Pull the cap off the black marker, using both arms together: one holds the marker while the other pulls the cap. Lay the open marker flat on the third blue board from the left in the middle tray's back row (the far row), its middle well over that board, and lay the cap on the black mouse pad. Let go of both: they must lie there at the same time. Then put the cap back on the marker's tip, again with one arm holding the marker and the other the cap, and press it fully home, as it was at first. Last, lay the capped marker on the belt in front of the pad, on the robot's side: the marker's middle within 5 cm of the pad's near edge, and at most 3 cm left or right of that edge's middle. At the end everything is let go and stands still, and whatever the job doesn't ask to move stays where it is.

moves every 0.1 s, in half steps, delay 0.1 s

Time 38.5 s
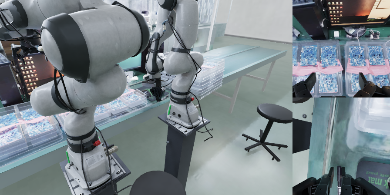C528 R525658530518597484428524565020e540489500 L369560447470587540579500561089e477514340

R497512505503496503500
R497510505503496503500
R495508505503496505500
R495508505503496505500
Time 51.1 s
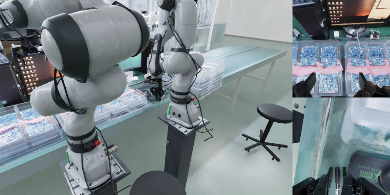C528 R525659536511599491421514560024e540490503 L369560447470587540579500561089e477514340

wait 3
R500502500500500500476
R500502500500500500476
R500502500500500498479
R501502498500500498489
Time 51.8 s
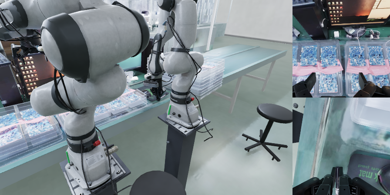C528 R525660536511599491421514560011e540490503 L369560447470587540579500561089e477514340

R500502498500500498490
R500502498500500500490
R500502498500500500490
hold
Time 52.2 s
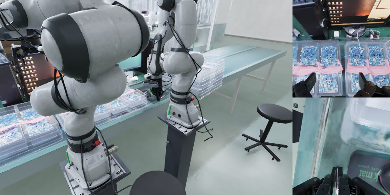C528 R525660536511599492421514560010e540490502 L369560447470587540579500561089e477514340

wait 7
R496474501497500497490
R491446504494500493490
R484404502491508490490
R472366496489514490490
R456340488488522493490
R446328478486526493490
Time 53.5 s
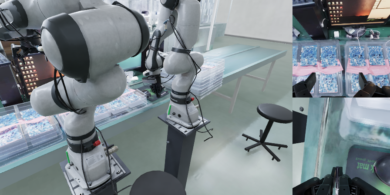C528 R524649539518597486427523565010e545487493 L369560447470587540579500561089e477514340

R452368472489520496490
R441392469487526499490
R433414467481534498490
R417430468477542497490
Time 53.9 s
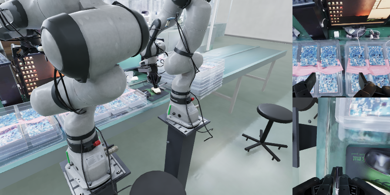C528 R518634538519596480436527571010e552485481 L369560447470587540579500561089e477514340

R401438474473546498490
R394452478472546496490
R390464479470546497490
R388472479469546497490
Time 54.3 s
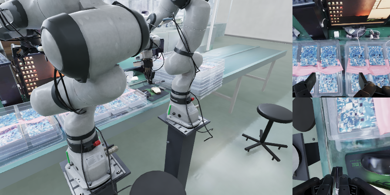C528 R506626538513593467457536583010e549486484 L369560447470587540579500561089e477514340

R386474479467548500490
R386474479467548500490
R384472480467546500490
R382468480469546501490
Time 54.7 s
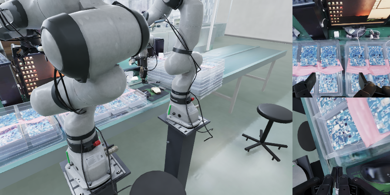C528 R495625538506589455476545586010e542487492 L369560447470587540579500561089e477514340

R380466479469546501490
R380464479469546501490
R380462479468546503490
R380460479468546503490
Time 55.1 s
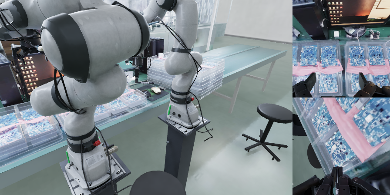C528 R481624538495584445499555584010e536490499 L369560447470587540579500561089e477514340

R384460480470542503490
R407462479476530504490
R414462477479526505490
R422460475481524507490
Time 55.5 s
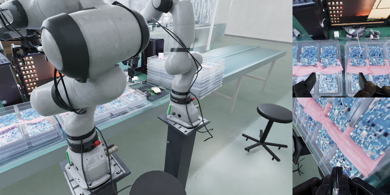C528 R469623539484578440517562576010e532492504 L369560447470587540579500561089e477514340

R426458474481522507490
R432458475483518506490
R441460475485514508490
R447462474485510508490
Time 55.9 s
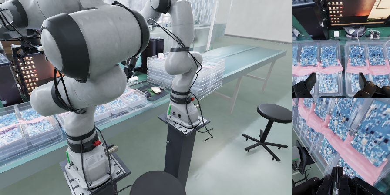C528 R463622539478575438526566571010e530494506 L369560447470587540579500561089e477514340

R448462473485510508490
R448462473485510508490
R449460475488510509490
R449460475488508509490
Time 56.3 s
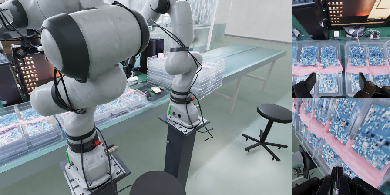C528 R460622539474574437530568567010e529494507 L369560447470587540579500561089e477514340

R455460474490506509490
R461462474490502509490
R465464473492500510490
R465464473492500510490
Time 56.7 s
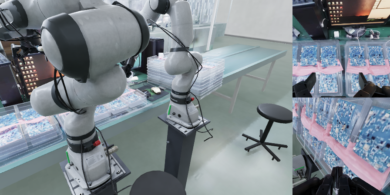C528 R458622539472573437533568565010e529494507 L369560447470587540579500561089e477514340

R467462473492500510490
R467462473492500510490
R474468477494498508490
R484476485497498505490
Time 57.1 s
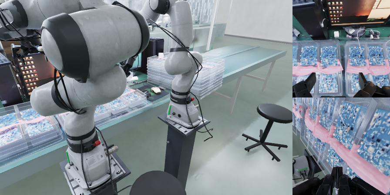C528 R454619537470570435531571563010e529494507 L369560447470587540579500561089e477514340

R496484491
R501490498
R504494499
R506498499
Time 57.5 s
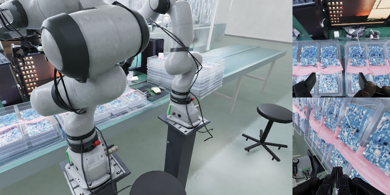C528 R453617536470569435530572563010e529494506 L369560447470587540579500561089e477514340

R506502499
R506504499
R506504499
R506504499
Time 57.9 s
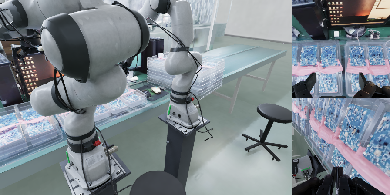C528 R453617536470569434529572563010e529494506 L369560447470587540579500561089e477514340

R504502501
R504500501
R503500503
hold
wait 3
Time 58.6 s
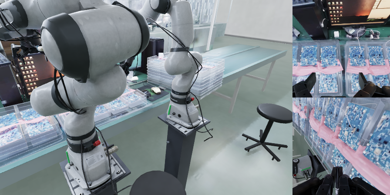C528 R454617536470569434530572562010e529494506 L369560447470587539579500561089e476513340

hold
L501500506e496496501
L505502519501498496500e484486502
L511504545502496491500e464470504
L518508578505494486500e439450510
L528512612506492482500e410428521
L542520642507490476500e387410537
L558530667506488472500e372400559
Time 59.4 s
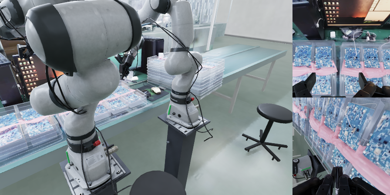C528 R454617536470569434530572562010e529494506 L372561456473587541577494563089e470509341

L577542687505486468500e361394584
L599554703502484465500e360396611
L623568709500484463500e364402637
L648582710497482462500e376414663
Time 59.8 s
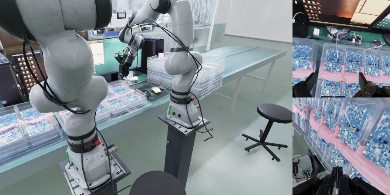C528 R454617536470569434530572562010e529494506 L387568484485589542571480568089e451496351

L673596704495480462500e393430681
L627574647496486472500e429454644
L641582635494484473500e447468650
L661592625494482473500e463482657
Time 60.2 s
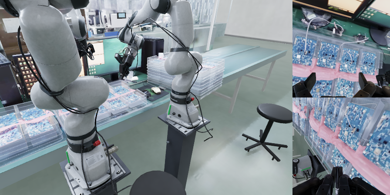C528 R454617536470569435530572563010e529494506 L411581507496592539562472573089e438487371

L701608621491480471500e476492668
L727624611489482472500e492502676
L665594580491486479500e501506637
L655596566492486481500e514516630
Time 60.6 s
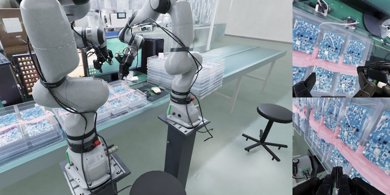C528 R454617536470569435530572563010e529494506 L438594519505594535554468578089e435486388

L648592552492484483500e522522618
L659594539492482481500e530526610
L656590527492484483500e534528601
L630578519493488487500e532528585
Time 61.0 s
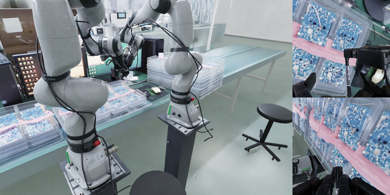C528 R454617536470569435530572563010e529494506 L461608525510595530546469583089e438488405

L584554517496490491500e526522560
L537528518499492494500e515514536
L507510519501494496500
L495498515501494498500
